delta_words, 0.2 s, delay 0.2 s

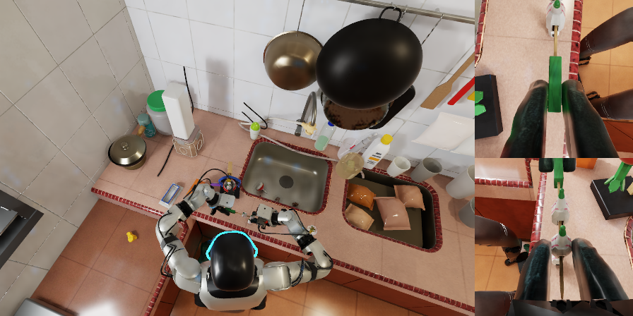R 87 1041 363, -76 59 26, 28 -6 96, 17. L -25 1035 394, 55 83 -12, -27 4 -96, 10. Camera 1131, 1 84 54, 100 -2 0

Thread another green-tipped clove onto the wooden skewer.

R left 12 up 1 away 2 tipaway 0 close 17 L right 0 close 10
